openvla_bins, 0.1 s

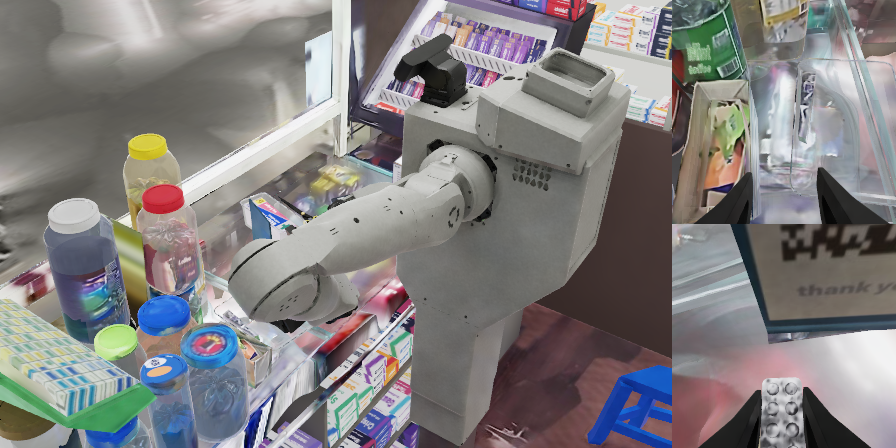R -119 132 2040, -66 75 1, -50 -45 74, 25. L -137 198 1694, -66 21 72, 59 -44 67, 39. Camera 1275, 0 -83 -56

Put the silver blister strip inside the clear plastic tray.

128 128 128 128 128 128 52 128 128 128 128 128 128 112
